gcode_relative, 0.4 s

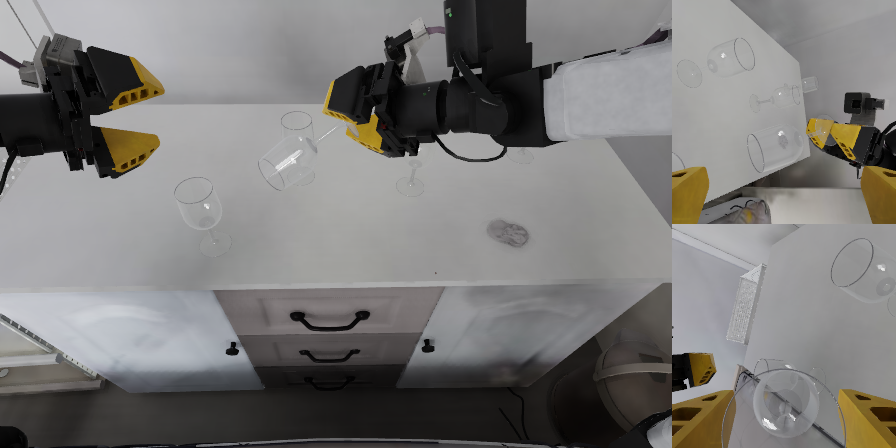R 392 -24 222, 44 80 -40, 26 -54 -80, 52. L 357 201 251, 55 -78 -30, -10 -42 90, 79. Camera -13 -2 505, 63 -2 -77, -2 -100 1

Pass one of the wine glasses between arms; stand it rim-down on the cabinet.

T1 G91 G1 X-17.8 Y11.3 Z-36.7 A-26.0 B-4.4 C7.6 S45.9
T2 G91 G1 X-7.8 Y4.3 Z-29.8 A18.5 B3.4 C0.7 S78.3
